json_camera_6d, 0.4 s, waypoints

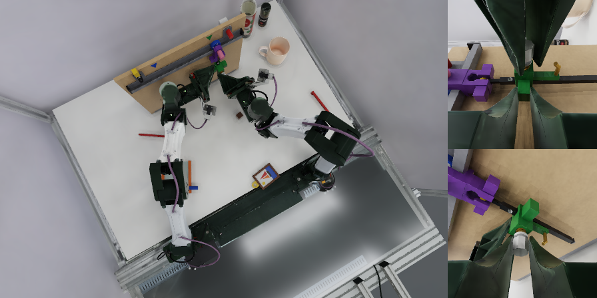R 0 -263 815, -45 -89 3, 45 -19 87, 18. L -40 -282 816, 88 -46 6, -1 12 99, 14. Camera 958, 1 -12 -99
{"right": {"position": [0.000, -0.263, 0.815], "rotation": [0.775, -0.402, -0.487, 0.448, -0.195, 0.873], "gripper": 0.018}, "left": {"position": [-0.040, -0.282, 0.816], "rotation": [0.466, 0.879, -0.101, -0.010, 0.120, 0.993], "gripper": 0.014}}

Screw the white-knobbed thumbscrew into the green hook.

{"right": {"position": [0.002, -0.264, 0.821], "rotation": [0.921, -0.382, -0.082, 0.079, -0.024, 0.997], "gripper": 0.000}, "left": {"position": [-0.042, -0.284, 0.818], "rotation": [0.480, 0.872, -0.099, -0.014, 0.120, 0.993], "gripper": 0.000}}
